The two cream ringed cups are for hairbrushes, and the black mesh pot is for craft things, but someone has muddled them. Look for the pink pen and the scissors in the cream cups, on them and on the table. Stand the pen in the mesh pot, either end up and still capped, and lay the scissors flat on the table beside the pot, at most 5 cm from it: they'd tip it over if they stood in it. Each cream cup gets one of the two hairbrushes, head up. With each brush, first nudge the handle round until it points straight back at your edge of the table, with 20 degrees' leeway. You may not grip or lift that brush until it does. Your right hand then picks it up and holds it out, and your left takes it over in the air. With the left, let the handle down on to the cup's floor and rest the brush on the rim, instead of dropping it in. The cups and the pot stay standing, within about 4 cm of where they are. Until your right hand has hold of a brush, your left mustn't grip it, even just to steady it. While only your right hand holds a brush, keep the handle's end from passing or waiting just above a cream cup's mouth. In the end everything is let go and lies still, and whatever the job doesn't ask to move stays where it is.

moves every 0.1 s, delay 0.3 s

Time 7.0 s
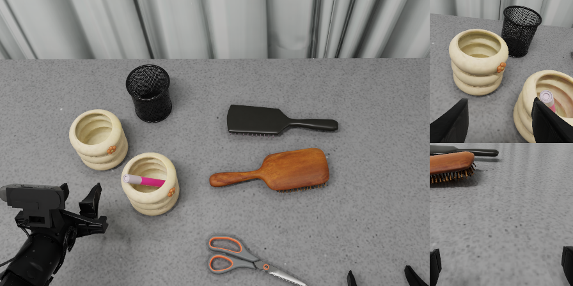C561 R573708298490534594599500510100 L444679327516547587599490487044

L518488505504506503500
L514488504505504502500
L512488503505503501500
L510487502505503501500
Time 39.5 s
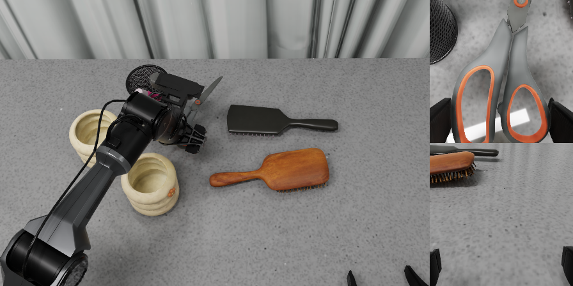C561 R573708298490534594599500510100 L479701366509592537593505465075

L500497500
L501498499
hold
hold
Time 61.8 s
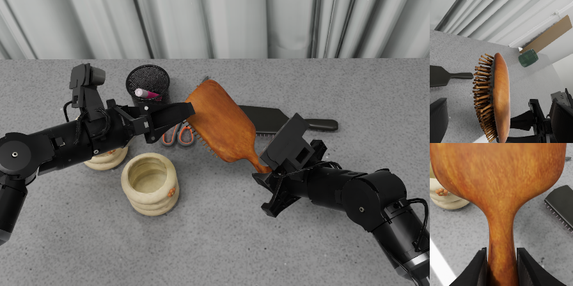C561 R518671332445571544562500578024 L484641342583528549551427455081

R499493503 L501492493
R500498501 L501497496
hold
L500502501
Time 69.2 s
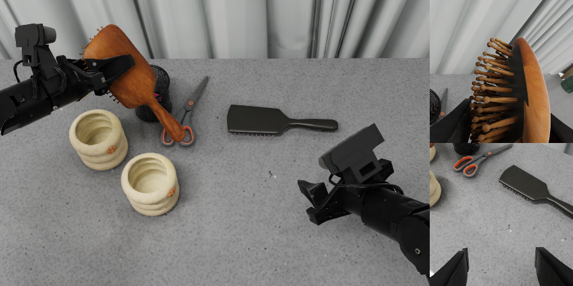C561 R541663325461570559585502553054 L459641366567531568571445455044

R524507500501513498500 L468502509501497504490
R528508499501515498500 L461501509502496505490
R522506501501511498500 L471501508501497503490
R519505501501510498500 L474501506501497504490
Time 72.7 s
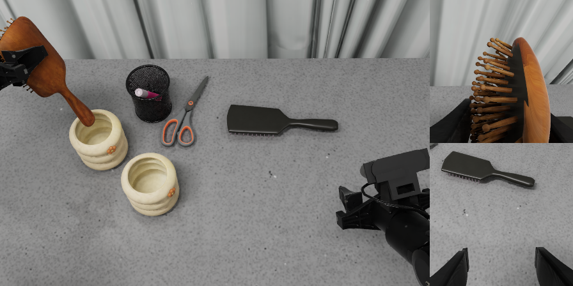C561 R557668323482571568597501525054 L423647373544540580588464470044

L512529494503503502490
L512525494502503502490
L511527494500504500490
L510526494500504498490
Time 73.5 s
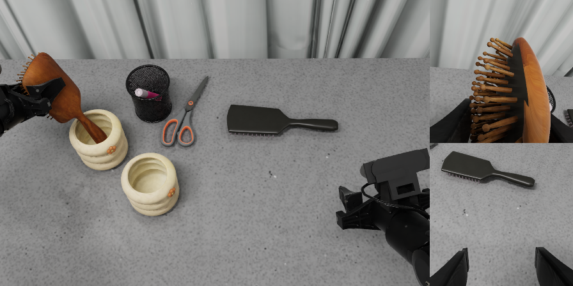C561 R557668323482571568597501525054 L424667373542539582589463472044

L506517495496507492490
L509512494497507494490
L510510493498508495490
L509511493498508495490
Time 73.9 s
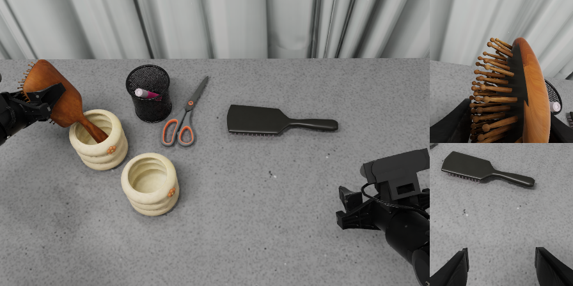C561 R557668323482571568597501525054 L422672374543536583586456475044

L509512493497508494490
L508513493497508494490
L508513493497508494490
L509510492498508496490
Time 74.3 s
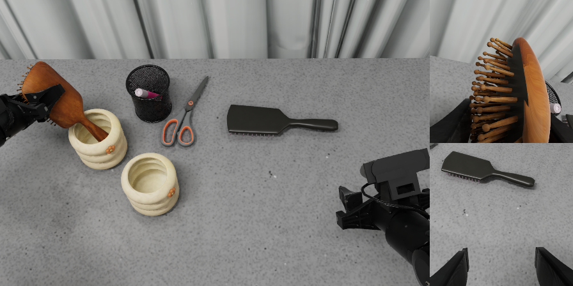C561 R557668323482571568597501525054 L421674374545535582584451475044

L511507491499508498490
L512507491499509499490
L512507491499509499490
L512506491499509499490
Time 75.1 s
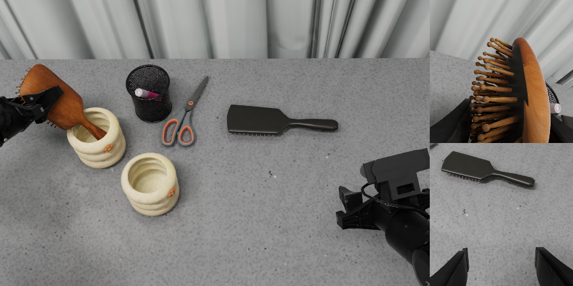C561 R557668323482571568597501525054 L421676374548534581581447475044

L508503495499504500490
L506503497
L504503499
L503502499
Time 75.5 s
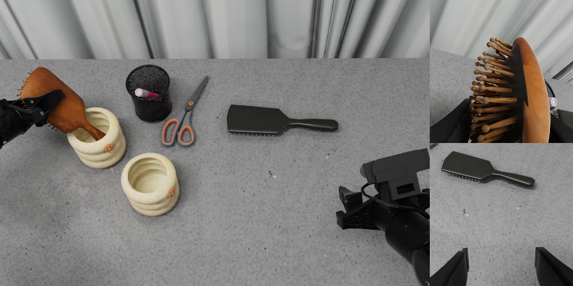C561 R557668323482571568597501525054 L422676373551534579579446472044

L504502499
L503502499
L503502499
L503502499
L502502499
L502502499
L501502500
L501502500499501500540
L500501500500500500540
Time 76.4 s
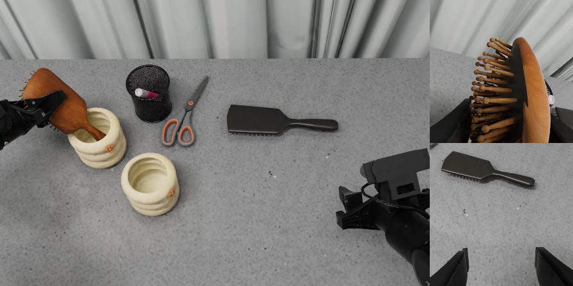C561 R557668323482571568597501525054 L422676373551534579579446472044

L500500500500500500536
L496492503502498498516
L494489504502498498500
L494489503502498498500
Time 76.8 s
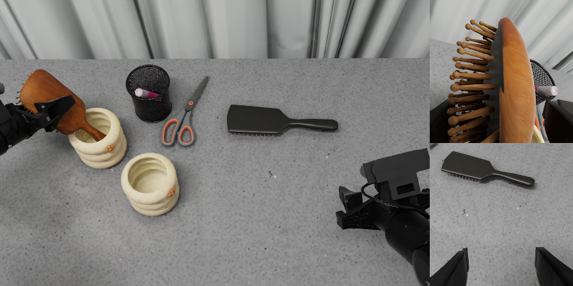C561 R557668323482571568597501525054 L424680372553537576580447471083

L495491503502498498500
L496494502
L497496501
L498498501
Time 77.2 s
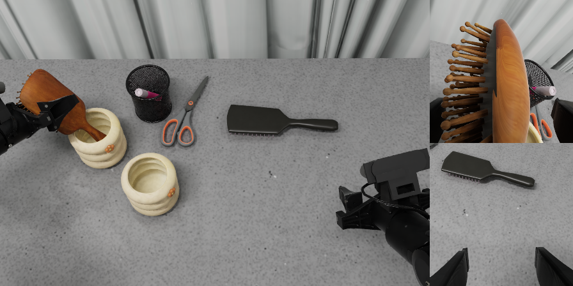C561 R557668323482571568597501525054 L424678372553536577579447470085

hold
hold
hold
hold
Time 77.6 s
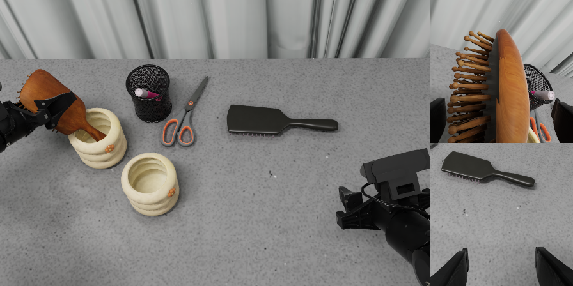C561 R557668323482571568597501525054 L423677372552535578579446471085

R499498514499501500494 L493496492
R497496527497501499494 L487492484
R495493538496502499486 L483488476
R496492542496502499489 L484488470
R498494540495502499495 L485490470
R499495539496503499490 L491493468498502502500
R499497538496502499490 L497495467497502503500
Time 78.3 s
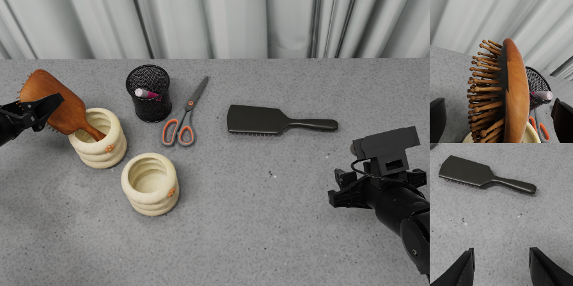C561 R554668334483574565597501525040 L417673367551533579579446471085

R500498537496502499494 L501497466496502503500
R502500537496502499489 L508499465496502504500
R502502536496502499490 L514502463495502504500
R502502534496502499495 L518504464495502505500
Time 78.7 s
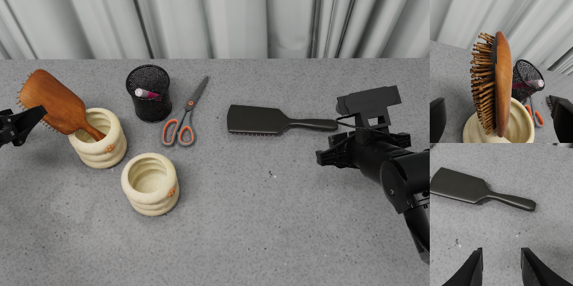C561 R553669349486578560597500522030 L414669357551536578580448471085

R503504532496502499490 L521505465495502506500
R504505531496502499490 L523505466495502507500
R505504529497502500495 L523506467494501507500
R506506527497502500495 L524506471495500508500
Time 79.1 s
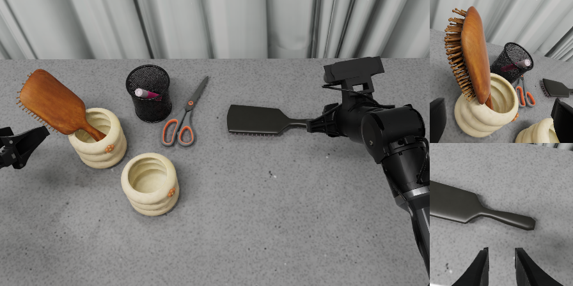C561 R552675364488582555598500520016 L420667345551541576583453470085

R507506525498502500495 L524506474495500510500
R506506523498501500500 L522505478496499511500
R506507520498501500496 L517505482498496512495
R507508518498501500500 L511504486500494512495
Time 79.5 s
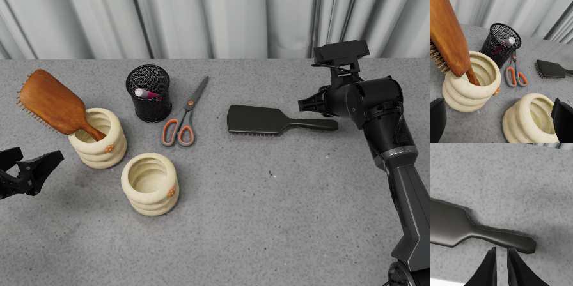C561 R552684377491586550598500518004 L430664333549547573586461468085

R507508516499501500500 L507503490502493512500
R507507515499501500500 L501502494503492511500
R507504512 L496503498503492509500
R507498509501501500500 L492503503503492507500
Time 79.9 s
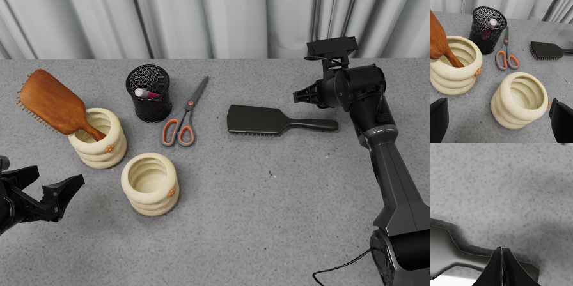C561 R553696386493589545599500516000 L438662323543553573590474466081

R507491506501501501500 L491503506503492506500
R505481504503500501500 L489504510503493504500
R505477501503500501500 L487504514503493503500
R505477498503500501500 L487504517502494502500
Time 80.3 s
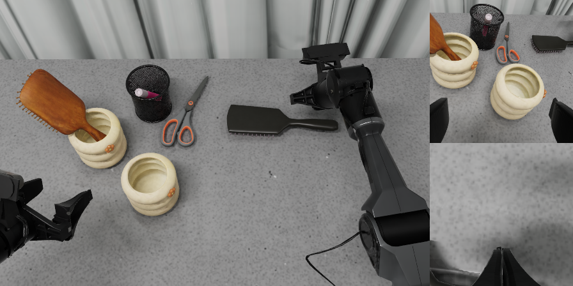C561 R554708392494591541599500515000 L441661318538554575593481467081

R505477497 L487504518502494502500
R505476497 L487504518502494502500
R504475498503500501500 L487504518502494502500
R504474498504500501500 L489503516502494502500
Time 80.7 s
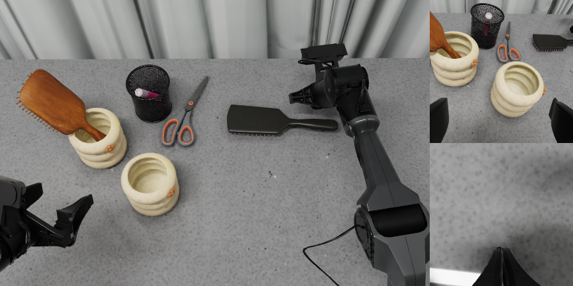C561 R555712394494592540599500514000 L441661317537554576593482468081

R504473498504500501500 L491502513502496501500
R504471498504500501500 L494501509501497501500
R504469497504500501500 L496500505
R504467496504500501500 L498498502
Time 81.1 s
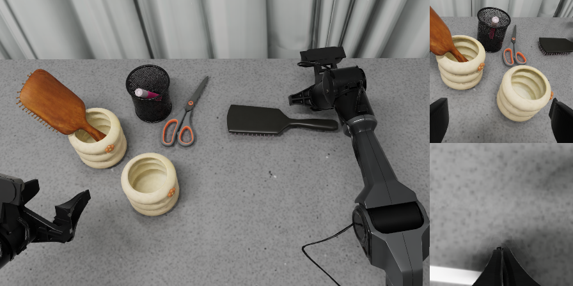C561 R555715395495592539599500514000 L439662319533553578594484471081

R503465495505500501500 L499498501
R504464495505500501500
R503465495504500501500
R504465494504500501500
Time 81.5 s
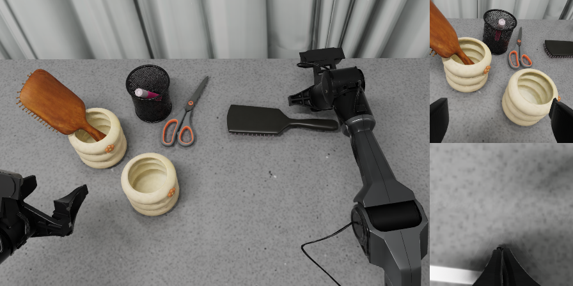C561 R555716395495592539599500514000 L438662321531553579595485472081

R503467494504500501500
R502472496504500501500
R500482497
R499494498
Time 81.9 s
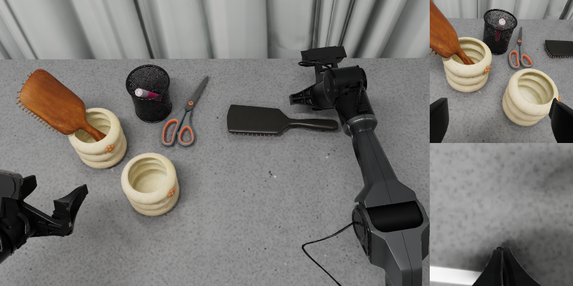C561 R556712395495591540599500514000 L438662321531553579595485472081

hold
hold
hold
hold
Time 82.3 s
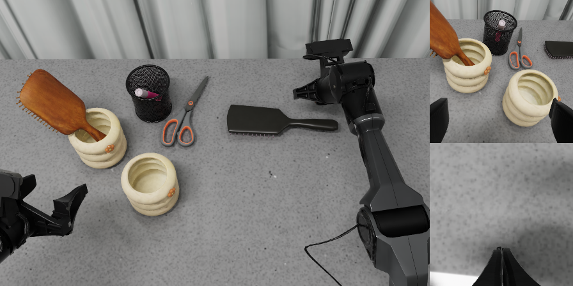C561 R556707394494590542599500514000 L438661321531553579595485472081

R500510500
R501520500
R501522495499500500500
R500519491498500499500
R500510484496499499500
R499504479495499499500
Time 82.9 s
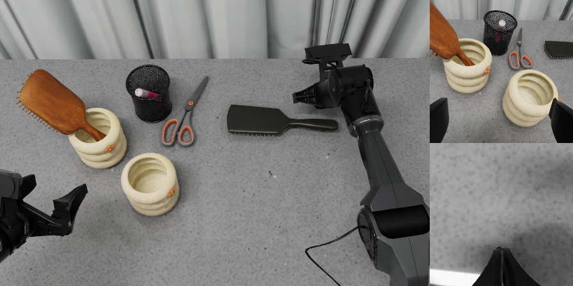C561 R556713393494591540599500514000 L438661321531553579595485472081

R498503470494500499500
R497505463493500499500
R494507458492501500500
R491508457493501500500
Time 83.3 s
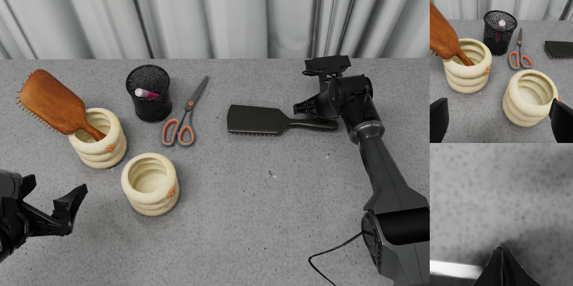C561 R557715386495593535599500514000 L438661321531553579595485472081

R487509458494501500500
R484510458495501500500
R479511461496501500500
R475511463497502500500
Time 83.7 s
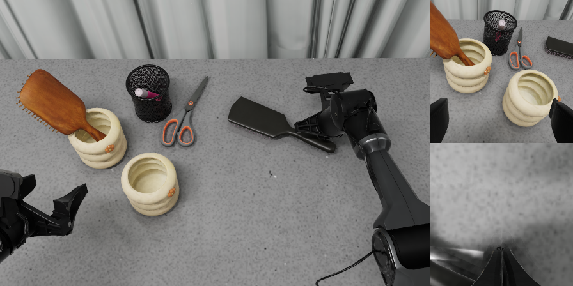C561 R556714372495596529599501514000 L438661321531553579595485472081

R472511466498502500500
R470511468498503500500
R467511472498504500500
R465512475498505500500
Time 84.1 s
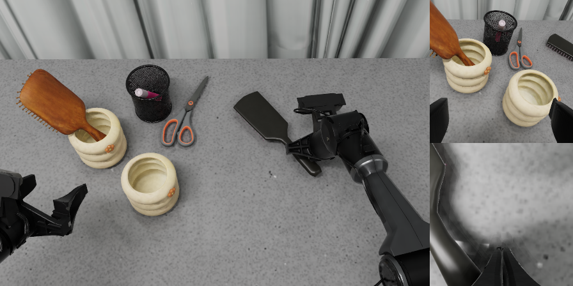C561 R548714360494596527599503512000 L438661321531553579595485472081

R465511481498506500500
R467511485497506500500
R472511490497506499500
R477510494498506499500
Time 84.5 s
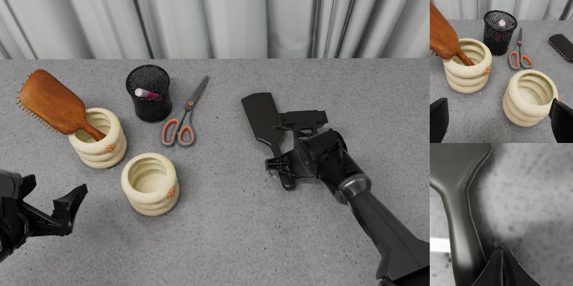C561 R537714351493596528600505508000 L438661321531553579595485472081

R488503496497504497500
R498496497496502496500
R503490499496501495514
R503488500497500495508
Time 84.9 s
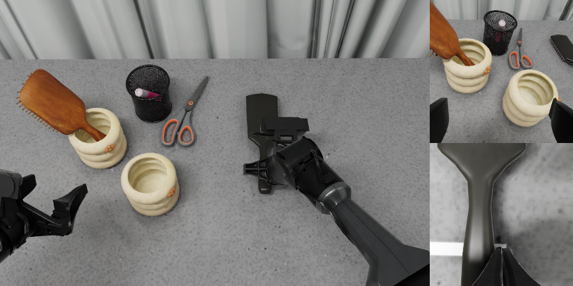C561 R527712349491595529600509502000 L438661321531553579595485472081

R499493501498500496521
R496498503499500496515
R494503503499500496527
R494506503499500495519
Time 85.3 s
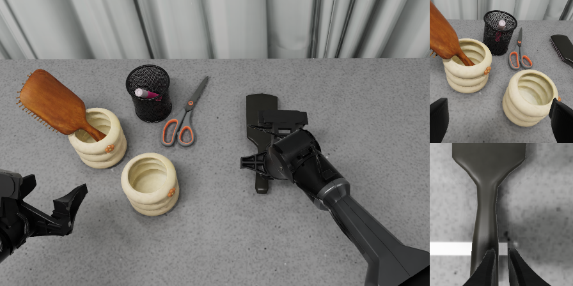C561 R527705349492595529600508501015 L438661321531553579595485472081

R494510503498500495510
R497513502498500495500
R497513502498500495514
R497512503498501495514
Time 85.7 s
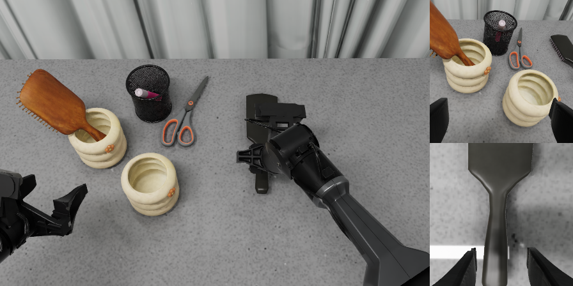C561 R524702350491595531600509502041 L438661321531553579595485472081

R497512503498501495507
R499513502498501495500
R501514502498500495500
R502515501497500495500
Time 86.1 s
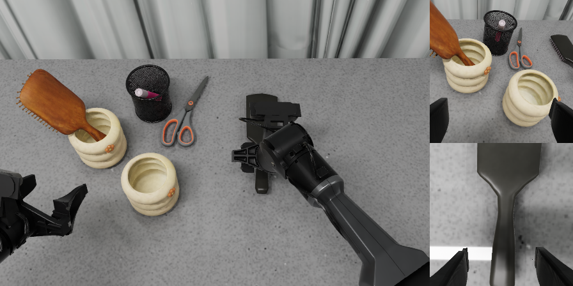C561 R523701351491594532600509502055 L438661321531553579595485472081

R502515501497500495500
R502514501497500495500
R502512501498500496500
R501507500
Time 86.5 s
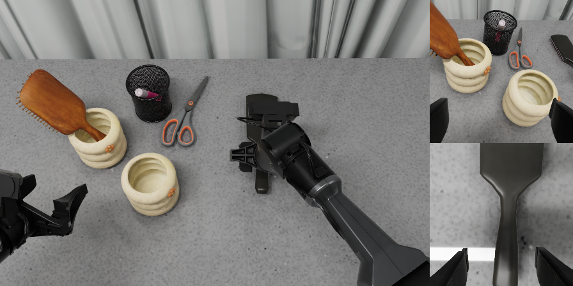C561 R522702351492595532600508502055 L438661321531553579595485472081

R501502500
hold
hold
hold
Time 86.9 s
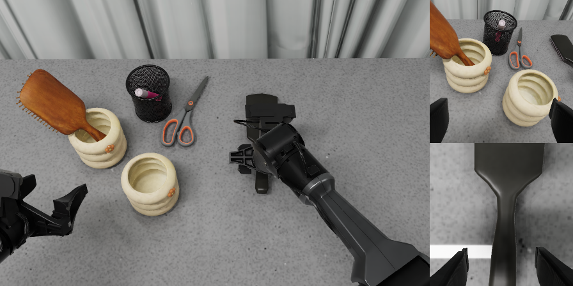C561 R523705351495595530600504502055 L438661321531553579595485472081

R501507502498502499500
R501513505497504499500
R501512504497504499500
R502511504497504499500
R503510504498503498500
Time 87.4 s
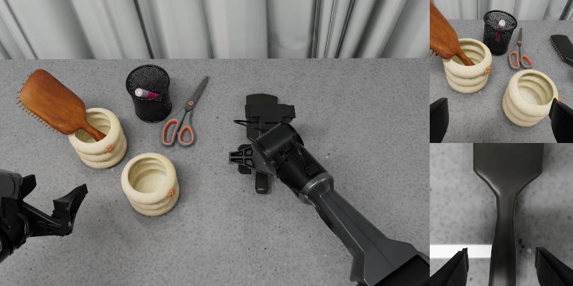C561 R523706352497596529600504500055 L438661321531553579595485472081

R503509504498502498500
R503509503498502499500
R503506502
R503505502498502499495
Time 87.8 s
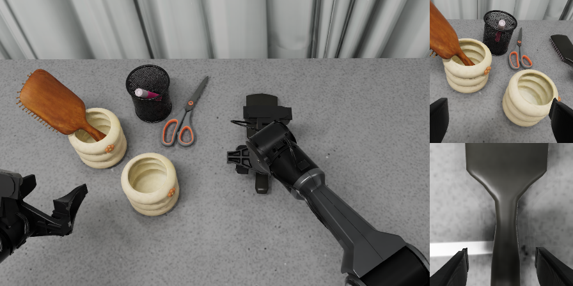C561 R523711353499597526600502497055 L438661321531553579595485472081

R503505502498502499495
R504506502
R504505501
R504502501
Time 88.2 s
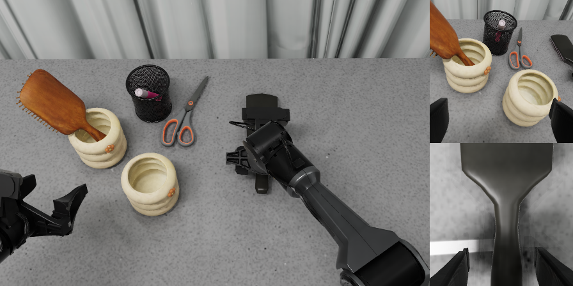C561 R522713353500597524600500496051 L438661321531553579595485472081

R504500501
R504500501
R504500501
R504500501
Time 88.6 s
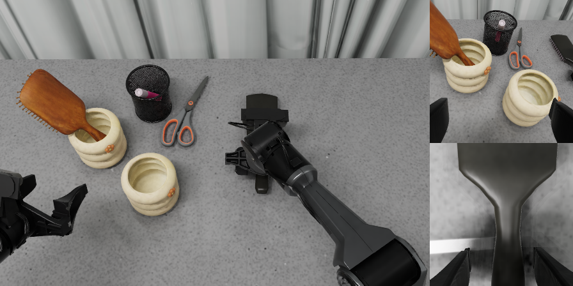C561 R522714354501597523600500496051 L438661321531553579595485472081

R504500501
R502500500
hold
hold
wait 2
